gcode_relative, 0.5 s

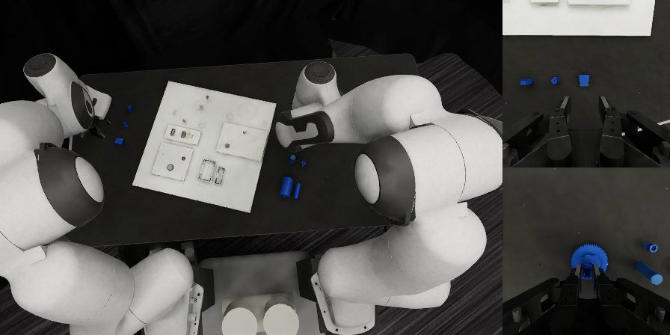R 453 -178 56, 0 1 -100, -96 28 1, 13. L 490 424 112, -1 0 -100, -95 31 1, 38. Camera 20 7 1091, 30 -2 -95, -9 -100 -1

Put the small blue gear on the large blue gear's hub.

T1 G91 G1 X-0.7 Y0.3 Z0.0 A0.0 B0.0 C0.0 S0.0
T2 G91 G1 X0.0 Y0.0 Z0.0 A0.0 B0.0 C0.0 S38.1
